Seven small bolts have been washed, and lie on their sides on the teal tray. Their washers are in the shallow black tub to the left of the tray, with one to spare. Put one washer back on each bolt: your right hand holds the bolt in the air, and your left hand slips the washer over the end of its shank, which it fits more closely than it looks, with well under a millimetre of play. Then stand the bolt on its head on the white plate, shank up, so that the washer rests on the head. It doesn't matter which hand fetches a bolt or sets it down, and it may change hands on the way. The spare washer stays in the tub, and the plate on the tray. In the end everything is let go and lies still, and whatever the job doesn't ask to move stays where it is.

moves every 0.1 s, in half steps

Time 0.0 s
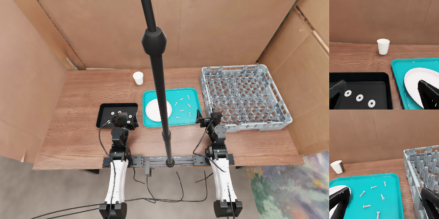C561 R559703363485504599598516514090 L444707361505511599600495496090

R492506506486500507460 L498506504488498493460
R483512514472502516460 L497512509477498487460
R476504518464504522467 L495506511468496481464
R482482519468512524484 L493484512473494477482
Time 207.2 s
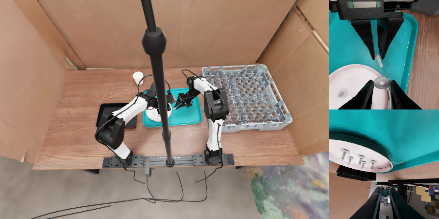C561 R516726378434569471554517418010 L507715373559578520534498406020

R490484507501502509491 L501496502501498502490
R491488501498502508491 L496500498499498503490
R493490500497502507491 L496500498
R493490500499502506491
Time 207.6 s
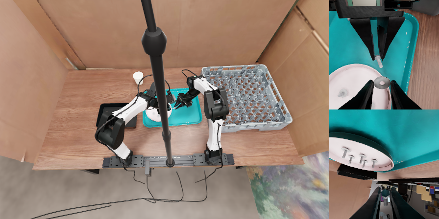C561 R515726378433568471554517417010 L507715373559578520534498406020

R493492500
R493492500
R493492500
R496492501
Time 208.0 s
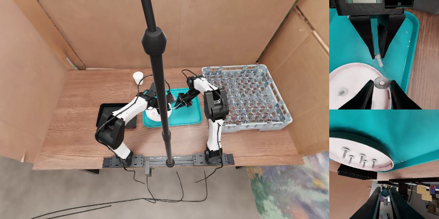C561 R515726378433568471553517417010 L506716373558579520535498406020

R496492501
R496492501
R496492501
R496494501
R496494501
R496494501
R496494501
R496494501
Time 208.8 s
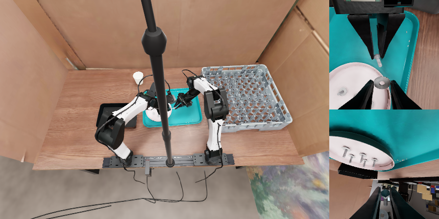C561 R515725378432567471553517417010 L506716372558579520535498406020

R497494499
R497496499
hold
hold
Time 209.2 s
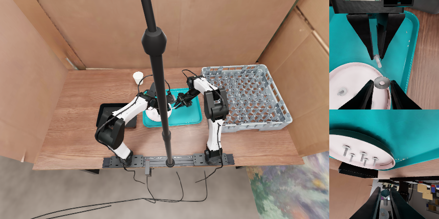C561 R515725378432567471553518417010 L506716372558579520535498406020

R493488497505494511491 L508490502501502494490
R487480495512486521491 L516484506503504491490
R484476494517482525491 L515484504503504491490
R485478496520482525491 L515484504503504491490
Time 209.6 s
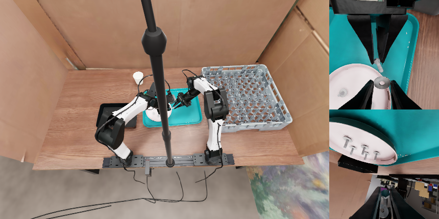C561 R513723377428562470555525420010 L507715373559578520535498406020

R486480497520482523491 L512488504503504493490
R488480496523482523491 L511488502503504493490
R489480498526480524491 L511488502503504493490
R491484497530476523491 L511488502503504493490
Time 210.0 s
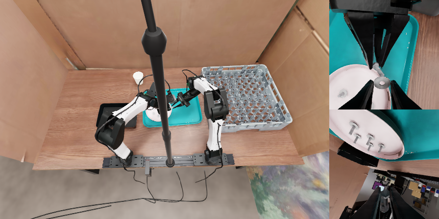C561 R511720376424557470558538428010 L507715373559578520534498406020

R493486497533476521491 L511488502501504494490
R496490501526482517491 L509488503501504494490
R497494499517488510491 L509490503501502494490
R499496498512492507491 L508490504
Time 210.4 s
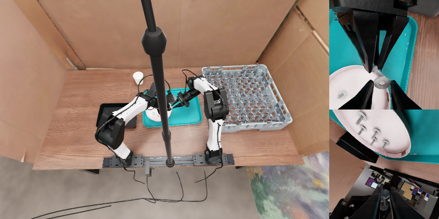C561 R511719376422555470560549437010 L508715372560578520534498406020

R500498500508494504491 L508490504
R500498500505496504491 L507492503
L508492504
L507492503
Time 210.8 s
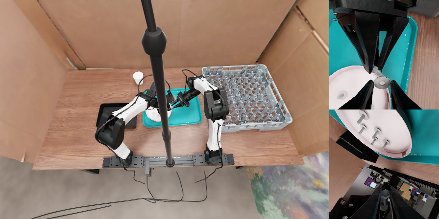C561 R511719376422555470560551438010 L508715373560577520534498406020

L507492503
L507492503
L507492503
L507492503
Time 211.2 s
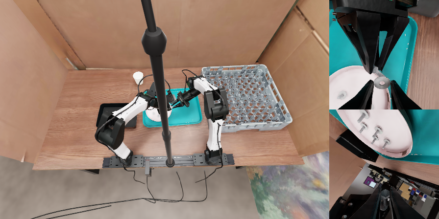C561 R511719376422555470560552439010 L508715373560577520534498406020

L507492503
L507492503
L505492504
L504494502
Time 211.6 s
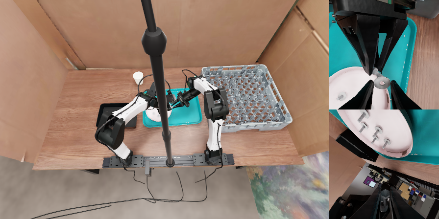C561 R511719376422555469560552439010 L508715373561577519533497406020

L502494503
L502494503
L502494503
L501494504
L502496503
L502496503
L501496504
L502496503
L501496504
R500498500 L501496504
R497494499499502503491 L501496504
R497496499489508498491 L501496504
R497496499477516494491 L501496504
